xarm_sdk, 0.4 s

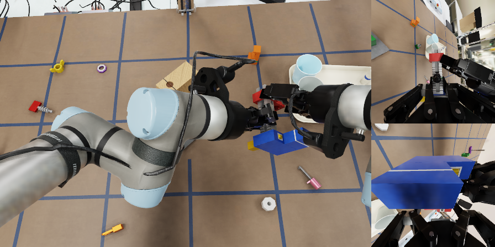R 479 -206 239, 47 55 -70, 8 76 65, 87. L 419 -178 252, 23 -73 -65, -3 -67 74, 27. Camera 170 -22 809, 41 3 -91, -2 -100 -4
right.set_servo_cartesian([479.0, -206.0, 239.3, 137.1, 18.3, 158.1])
right.set_gripper_position(844)
left.set_servo_cartesian([419.4, -178.2, 251.7, 131.2, -10.0, 8.8])
left.set_gripper_position(263)

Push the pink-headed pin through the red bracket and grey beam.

right.set_servo_cartesian([474.7, -255.5, 277.2, 137.6, 12.2, 150.9])
right.set_gripper_position(461)
left.set_gripper_position(1)
